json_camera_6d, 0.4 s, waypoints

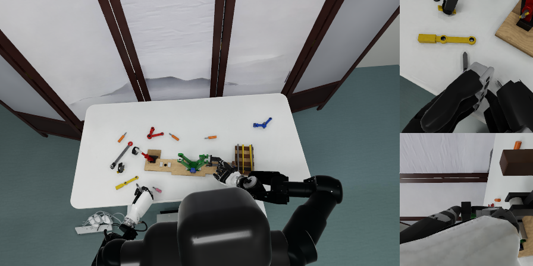R 83 120 1087, -47 -78 40, -2 46 89, 12, tips -18 144 184, -14 176 188, -25 143 149, -46 148 144, -68 151 138. L -271 279 1090, -30 -6 95, 85 -47 24, 19, tips 45 121 189, 45 181 194, 49 130 149, 69 135 140, 89 138 130. Camera 1143, 0 -47 -88
{"right": {"position": [0.083, 0.120, 1.087], "rotation": [0.881, -0.413, 0.231, -0.016, 0.462, 0.887], "gripper": 0.012, "thumb": [-0.018, 0.144, 0.184], "index": [-0.014, 0.176, 0.188], "middle": [-0.025, 0.143, 0.149], "ring": [-0.046, 0.148, 0.144], "little": [-0.068, 0.151, 0.138]}, "left": {"position": [-0.271, 0.279, 1.090], "rotation": [-0.432, -0.880, -0.196, 0.849, -0.470, 0.242], "gripper": 0.019, "thumb": [0.045, 0.121, 0.189], "index": [0.045, 0.181, 0.194], "middle": [0.049, 0.130, 0.149], "ring": [0.069, 0.135, 0.140], "little": [0.089, 0.138, 0.130]}}

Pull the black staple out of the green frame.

{"right": {"position": [0.099, 0.121, 1.087], "rotation": [0.882, -0.409, 0.232, -0.018, 0.463, 0.886], "gripper": 0.000, "thumb": [-0.018, 0.143, 0.184], "index": [-0.014, 0.176, 0.188], "middle": [-0.025, 0.143, 0.149], "ring": [-0.046, 0.148, 0.144], "little": [-0.068, 0.151, 0.138]}, "left": {"position": [-0.271, 0.279, 1.090], "rotation": [-0.432, -0.880, -0.196, 0.849, -0.470, 0.242], "gripper": 0.024, "thumb": [0.045, 0.122, 0.189], "index": [0.045, 0.181, 0.194], "middle": [0.049, 0.130, 0.149], "ring": [0.069, 0.135, 0.140], "little": [0.089, 0.138, 0.130]}}
